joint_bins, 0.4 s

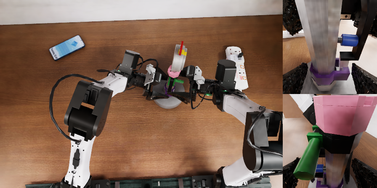R joints -2 101 45 16 -73 -39, 358 -98 148, 26 95 -18, 97 -26 0, 78. L joints -24 134 81 -1 75 53, 366 -84 81, -25 -95 -20, -97 25 0, 76. Camera 33 24 906, 35 0 -94, -4 -100 -1

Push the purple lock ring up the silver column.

128 128 128 128 128 128 213 128 128 128 128 128 128 207
